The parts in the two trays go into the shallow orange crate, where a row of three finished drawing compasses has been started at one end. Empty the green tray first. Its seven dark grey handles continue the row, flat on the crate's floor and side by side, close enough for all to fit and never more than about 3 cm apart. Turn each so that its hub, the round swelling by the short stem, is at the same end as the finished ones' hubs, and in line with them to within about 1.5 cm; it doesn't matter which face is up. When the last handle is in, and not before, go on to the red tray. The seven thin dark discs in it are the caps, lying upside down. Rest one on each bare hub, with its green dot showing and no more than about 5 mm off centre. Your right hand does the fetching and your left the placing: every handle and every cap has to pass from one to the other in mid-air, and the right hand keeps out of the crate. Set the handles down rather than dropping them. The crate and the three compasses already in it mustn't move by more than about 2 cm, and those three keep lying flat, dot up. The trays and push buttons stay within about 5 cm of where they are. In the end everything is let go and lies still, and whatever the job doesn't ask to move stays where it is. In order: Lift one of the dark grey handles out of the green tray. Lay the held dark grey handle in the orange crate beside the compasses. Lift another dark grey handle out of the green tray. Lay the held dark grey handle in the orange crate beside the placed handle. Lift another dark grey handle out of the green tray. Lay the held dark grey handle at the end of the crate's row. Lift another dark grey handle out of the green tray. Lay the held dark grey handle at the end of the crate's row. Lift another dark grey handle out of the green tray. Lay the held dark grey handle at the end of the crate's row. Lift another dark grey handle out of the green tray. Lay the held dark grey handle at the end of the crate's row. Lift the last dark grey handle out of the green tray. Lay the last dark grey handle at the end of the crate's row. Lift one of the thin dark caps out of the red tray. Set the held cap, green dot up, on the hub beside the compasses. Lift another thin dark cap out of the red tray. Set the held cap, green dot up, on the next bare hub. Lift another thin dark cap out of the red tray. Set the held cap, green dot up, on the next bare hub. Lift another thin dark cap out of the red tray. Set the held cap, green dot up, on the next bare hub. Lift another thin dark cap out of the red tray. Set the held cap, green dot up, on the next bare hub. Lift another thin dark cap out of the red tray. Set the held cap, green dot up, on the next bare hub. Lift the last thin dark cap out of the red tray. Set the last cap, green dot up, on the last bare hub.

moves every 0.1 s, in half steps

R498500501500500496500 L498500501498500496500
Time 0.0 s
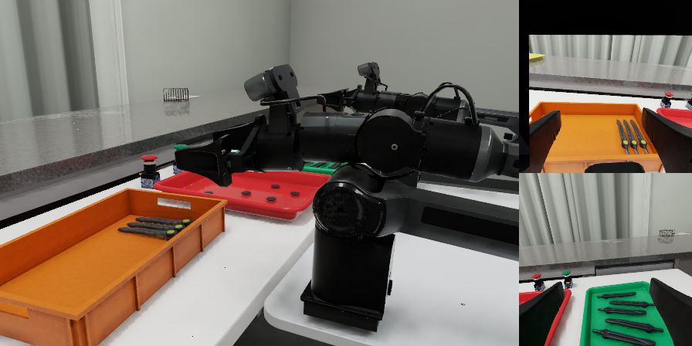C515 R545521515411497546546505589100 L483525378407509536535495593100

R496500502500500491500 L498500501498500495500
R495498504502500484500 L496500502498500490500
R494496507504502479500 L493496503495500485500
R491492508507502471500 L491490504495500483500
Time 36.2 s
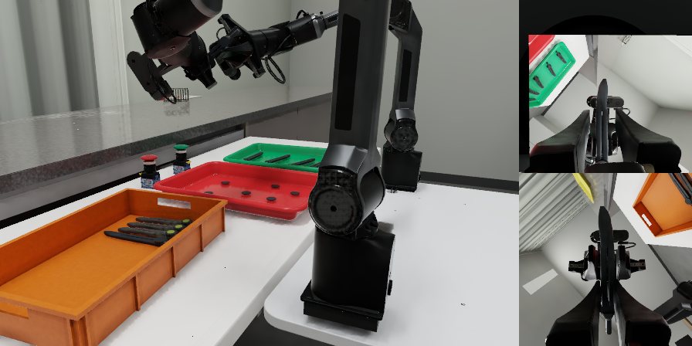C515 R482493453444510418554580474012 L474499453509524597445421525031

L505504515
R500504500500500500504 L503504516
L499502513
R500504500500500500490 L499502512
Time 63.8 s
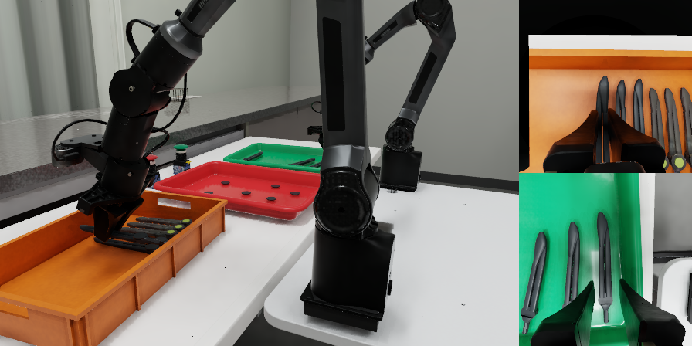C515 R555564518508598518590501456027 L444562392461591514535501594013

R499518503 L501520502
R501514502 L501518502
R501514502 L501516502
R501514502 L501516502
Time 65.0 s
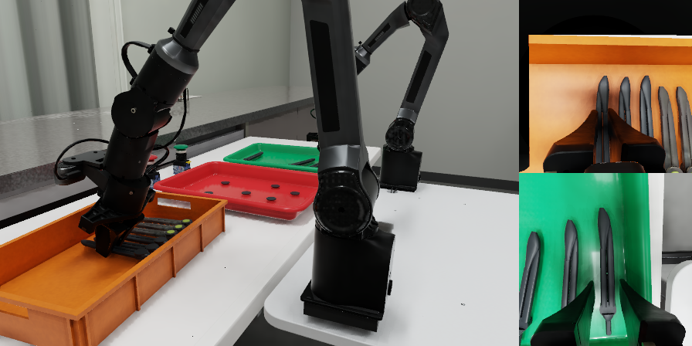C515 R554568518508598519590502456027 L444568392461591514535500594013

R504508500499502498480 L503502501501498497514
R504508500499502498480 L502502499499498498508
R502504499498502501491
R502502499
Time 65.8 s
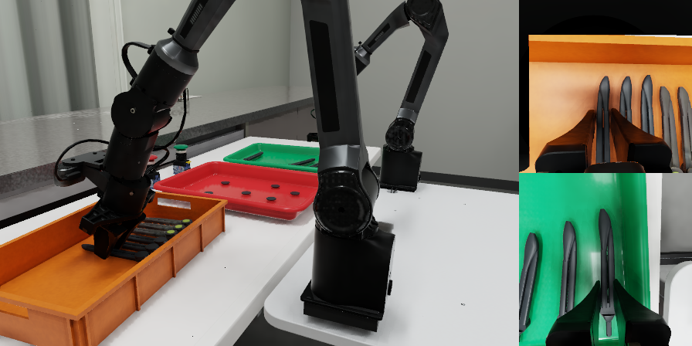C515 R555568518509598519590501456012 L444568392461591513534500594020

hold
hold
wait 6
R502488499 L499482503
R502476499 L499464503
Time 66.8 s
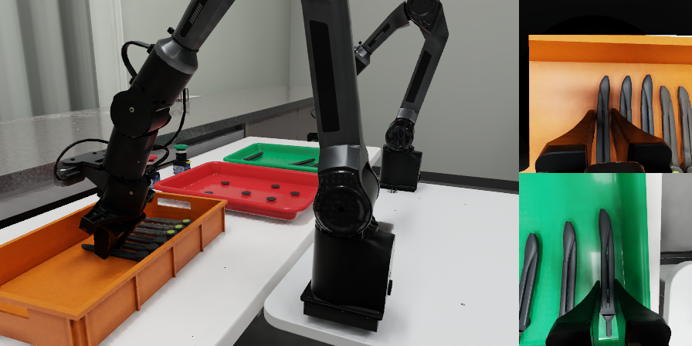C515 R555568518508598519590501455012 L444568392462592513533500594020

R492448501499502507490 L500436504504498498500
R485424505497504514490 L501412506508496499500
R471408493491504524490 L513406519518490490500
R463406479482502530490 L524408531527482482500
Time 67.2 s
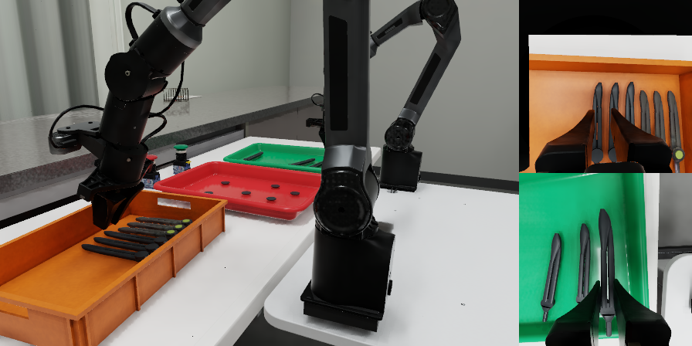C515 R552558519500599516588508453012 L445555394464592516531495595020

R451418463476498535490 L540426546532482473500
R444432452475494537490 L551440556534482468500
R459456466482494528504 L538464542524488476500
R451460463482492528500 L542470547523488472512
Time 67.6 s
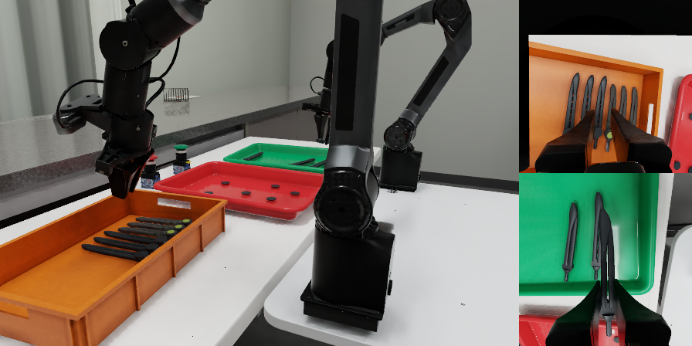C515 R546550513485599504587515454012 L450547401475593527521479595023

R440458458480492533490 L549472557526490469512
R448464466484494529490 L541478550521492473506
R442462462481492532490 L546480556522492471500
R430458459480492535504 L552480564525492467500
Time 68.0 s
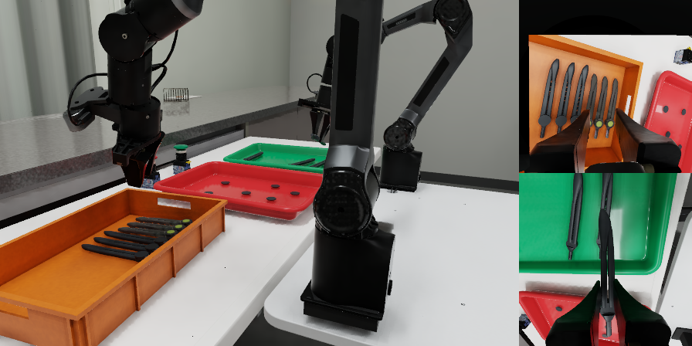C515 R540547507476597493588519456012 L455543408485593535514467593031

R435458467484494533500 L546484554522494471500
R427458462482492534490 L550484559523494468500
R419458455479490536490 L555484565523492464500
R426460460481492532490 L550486559520492467500
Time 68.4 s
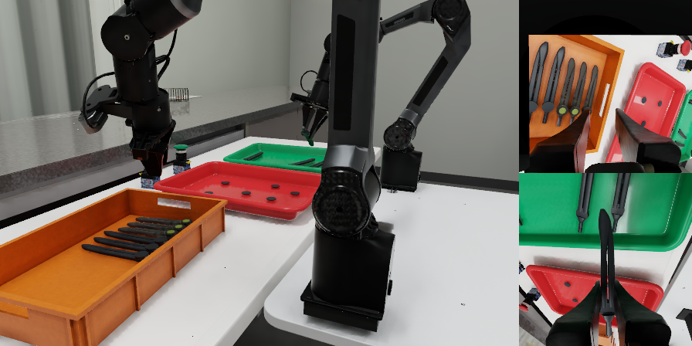C515 R532543501465592482587525457012 L461541416496590543506457590031

R422458456480492535504 L551482563521492464500
R417454449477492536500 L555480565525492463500
R423456455478494534490 L551480561524494465500
R420446452477496536490 L555478565524494461500
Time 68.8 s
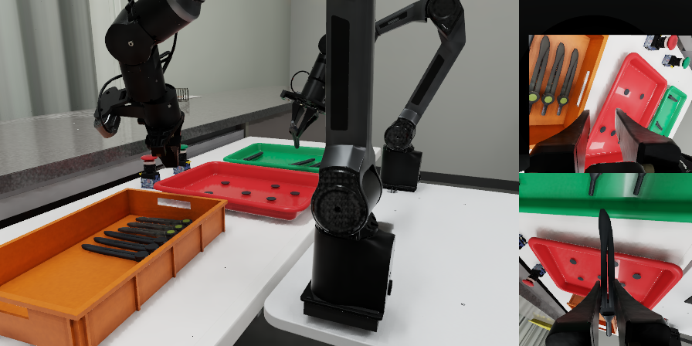C515 R524541494456585471586530459012 L465539423505586551496449586031

R417438449475496537490 L559474570525494458500
R424440457479498536504 L554474564523494462500
R425430454477498536500 L558470566526494460500
R426422452474498540490 L559464570527492457500
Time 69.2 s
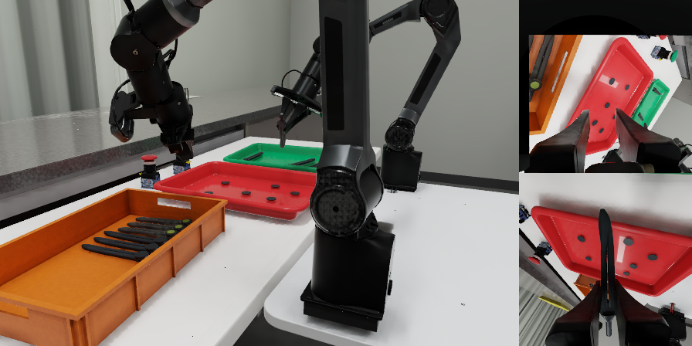C515 R516536486448576460584536459012 L471537432514580559485443581031

R436426458477498536490 L553466562524494461500
R439420455473498538490 L558462566527494457500
R437410451470496541504 L561456574529494452500
R448420462474498535500 L553460560526496460500
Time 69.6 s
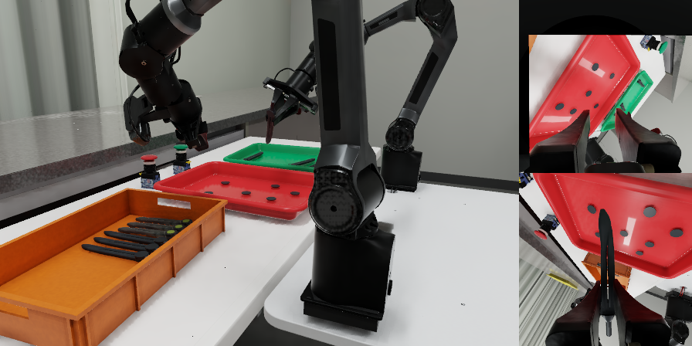C515 R509530480440563451580542457012 L476534441523571567472439574031

R454414459473496538490 L556454563527496457500
R458406455470494541490 L559446570530496454500
R466416462476494535490 L554452557525498458500
R470414456472492536504 L555446561528498455500
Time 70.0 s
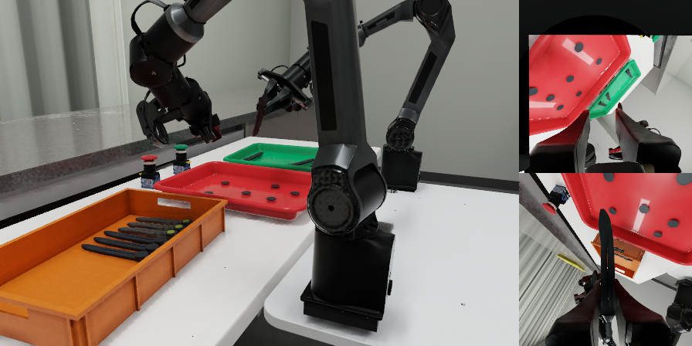C515 R504524476434551444575548455012 L481531449529561574461437567031

R474410450469488538500 L556440563529496452500
R478416455471490534490 L550444554527498457500
R481420456472492532490 L548440551528498459500
R482424458473494529490 L546440545526500460500
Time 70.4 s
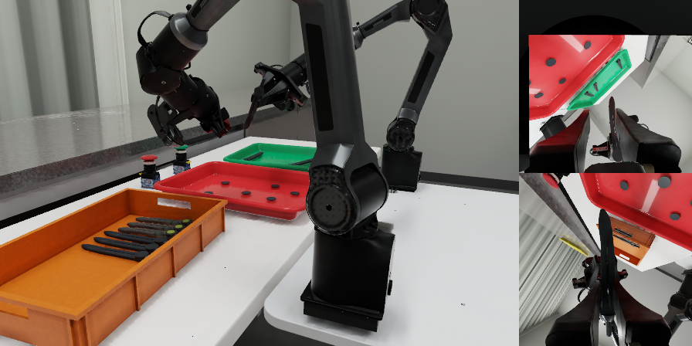C515 R501519471432539438571553454012 L484528457533551579450438561031

R482426460473492529504 L548440544526500460500
R487428464476494526500 L545444537525500463500
R492434473479496522490 L540444531525502467500
R495440478481496517490 L537446525523502468500
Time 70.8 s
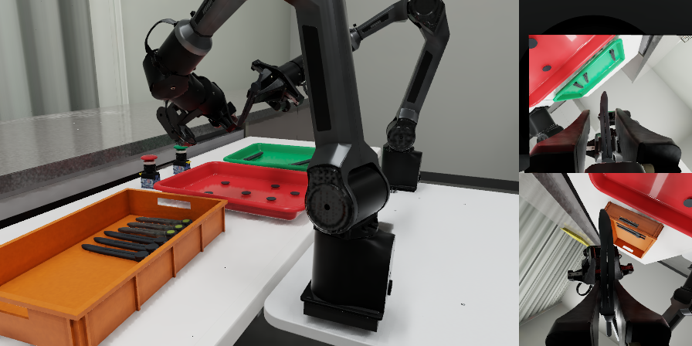C515 R499516468431532435570555453012 L487526463535543583443440556031

R497444484483496516490 L536448521522502471500
R498444486485498515490 L535448520520504471500
R500442485483498516504 L534448518520504471500
R500442485483498516500 L534450518520504471500
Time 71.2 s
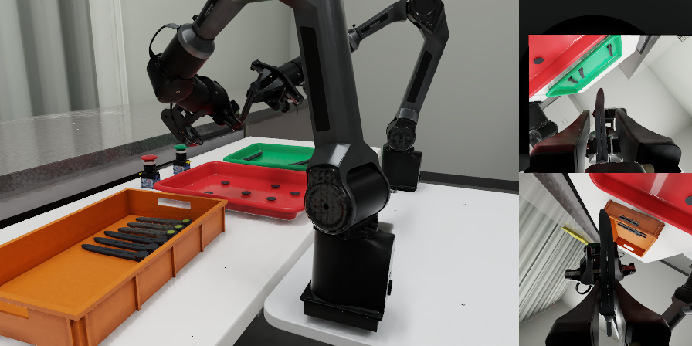C515 R499515467431530434569554452012 L489525466536539585439441553031

R499446487487498515490 L533446516521504473500
R499458492490498511490 L531448511520504476500
R498470496494500507490 L528450505519506479500
R497482499498500505490 L527454501517506479500
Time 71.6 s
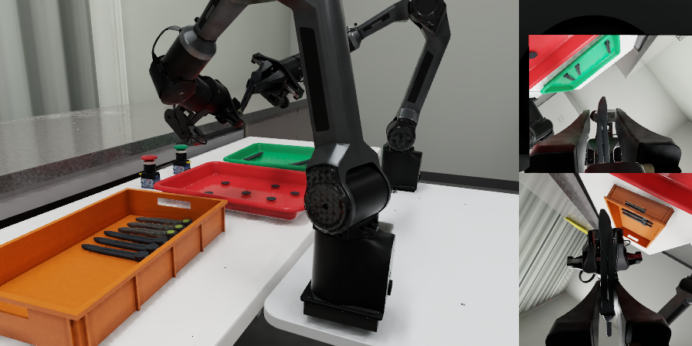C515 R499510466430524432567555450012 L489524467536536586437442551031

R498490501499500503504 L527456501517506479500
R498496501 L527456501517506479500
R500500500500500500490 L527454501516506482500
L524460500515506485500
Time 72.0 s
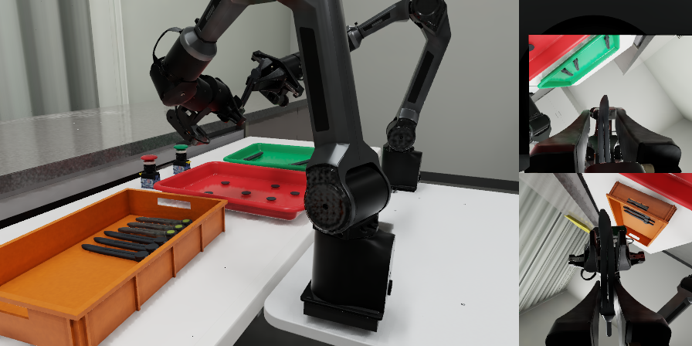C515 R499509466430523432567556450012 L490522467538532587434444550031

L520468500512506488500
R498502501500502500504 L514476498508504492500
L508484499505504498500
R498502501500500500490 L504492498
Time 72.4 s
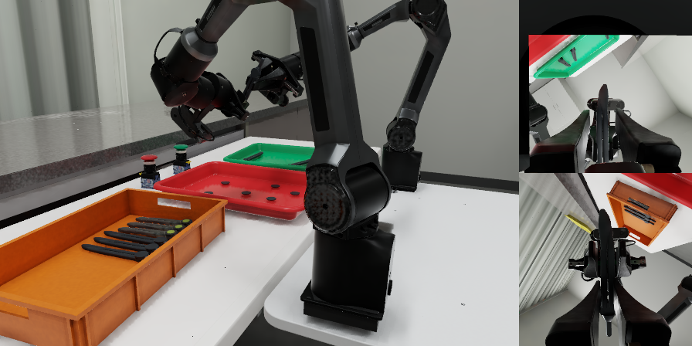C515 R499509466430523432567555450012 L492519467541527587433444549031

L502494499
hold
R501502502500500500504
hold
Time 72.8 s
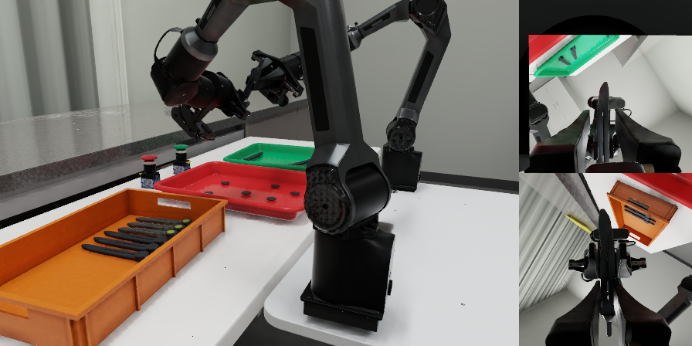C515 R499509466430523432566556450012 L493518467542527587433444549031

R501502502500500500490
L502496504
L506494508
R501502502499500498504 L506494508
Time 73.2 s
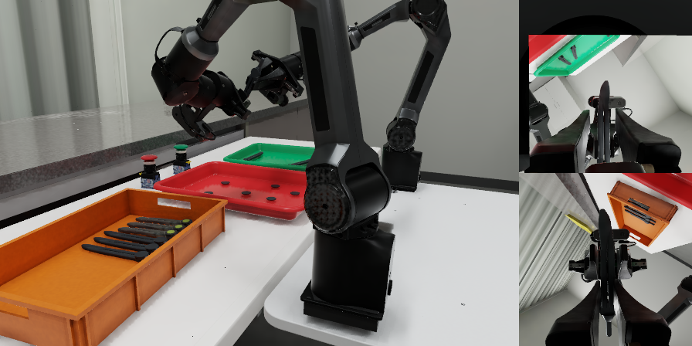C515 R498509466430523432566556450012 L494518468542526587433444549031

L507494510
R500502500499500498490 L506494513
L505496515
L502498514
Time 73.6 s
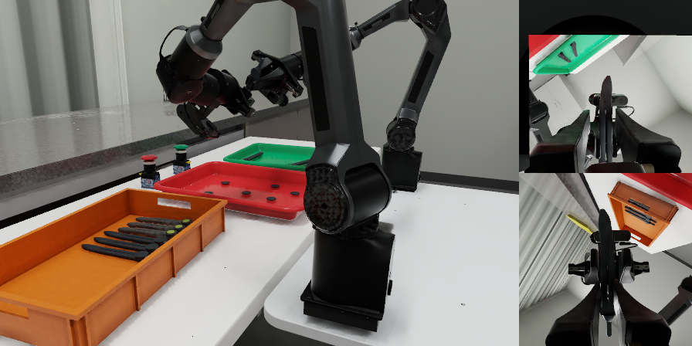C515 R498509466430523432566556450012 L495517469543526586434444550031

L499498513
R501502497499500498504 L499500512
L497500508
R499502498500500500490 L494500507
